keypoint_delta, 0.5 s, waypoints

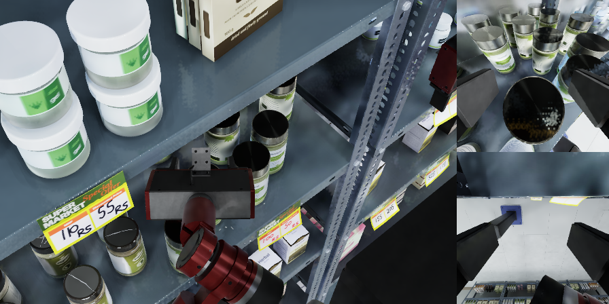R 412 775 692, 2 100 1, 78 -2 63, 78. L -41 758 511, -1 58 82, 100 0 2, 78. Camera 888, 0 81 58, 100 0 0

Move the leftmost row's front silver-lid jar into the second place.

R500500500504500503496500497 L500522493500500499500501499
